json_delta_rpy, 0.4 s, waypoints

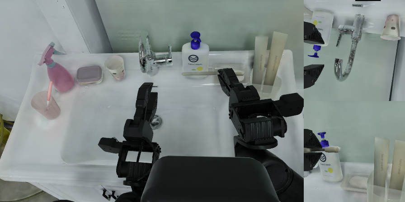R 507 -74 197, 90 26 -35, -36 1 -93, 9. L 457 140 187, 99 -14 -5, 7 16 99, 44. Camera -2 6 879, 51 16 -84, 8 -99 -13

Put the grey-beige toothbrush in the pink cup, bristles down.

{"right": {"position": {"x": 0.1, "y": 0.0, "z": 0.1}, "grip": 0.00}, "left": {"position": {"x": -0.5, "y": -111.3, "z": 10.0}, "rotation": {"roll": 8.2, "pitch": -0.9, "yaw": -5.5}}}
